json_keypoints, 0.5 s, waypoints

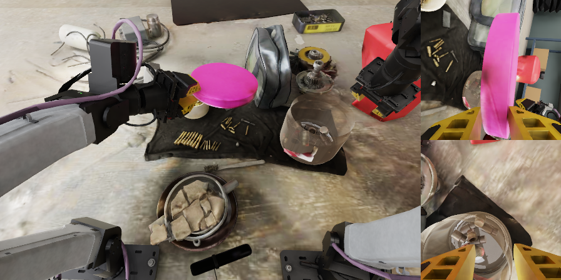R 308 -329 181, 35 -21 -91, -77 -62 -16, 33. L 309 62 202, 59 -70 -41, 28 -30 91, 23. Camera -82 3 548, 60 4 -80, 4 -100 -2
{"right": {"points": [265.6, -303.1, 290.2, 328.7, -312.0, 185.1, 287.6, -345.0, 176.7]}, "left": {"points": [238.5, 146.1, 250.9, 315.0, 55.8, 221.6, 303.1, 68.7, 182.5]}}

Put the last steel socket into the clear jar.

{"right": {"points": [195.1, -393.0, 296.3, 282.5, -384.1, 210.2, 243.6, -411.9, 184.9]}, "left": {"points": [234.9, 25.7, 269.3, 302.2, -62.8, 223.1, 296.4, -55.6, 205.3]}}
